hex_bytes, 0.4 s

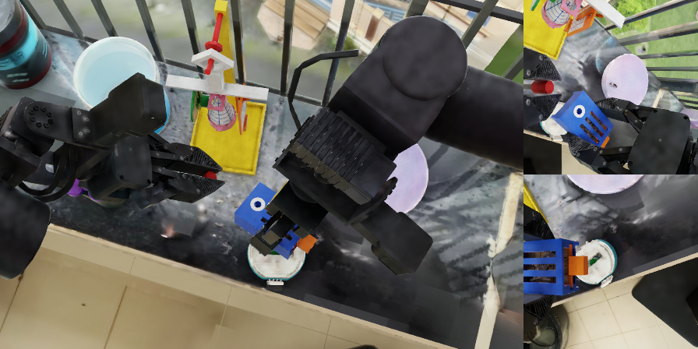R 19 749 160, -24 97 -3, -59 -17 -79, 56. L -67 709 209, 67 74 6, 18 -8 -98, 15. Camera 891, 0 96 29, 100 0 0

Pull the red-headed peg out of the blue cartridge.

800800800800800800DB959A73193B877483814FFF
